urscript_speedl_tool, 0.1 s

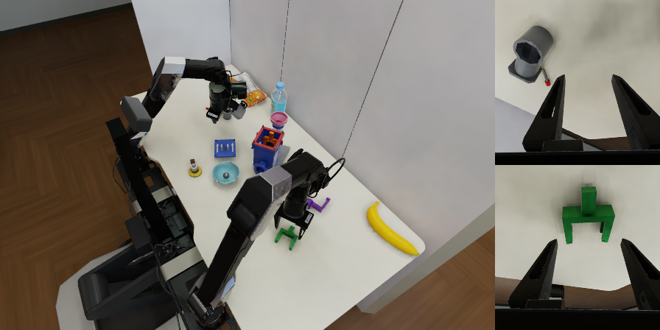R 121 778 395, -7 98 -21, 86 -5 -51, 70. L -116 757 874, -9 94 32, -38 26 -89, 50. Camera 831, 0 77 64, 100 0 0

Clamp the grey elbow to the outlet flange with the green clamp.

speedl(in_tool([0.000, 0.000, 0.000, 0.00, 0.00, 0.00]), a=5) # right
rq_move(71) # right
speedl(in_tool([-0.023, -0.101, 0.036, 0.14, -0.07, 0.63]), a=5) # left
rq_move(122) # left
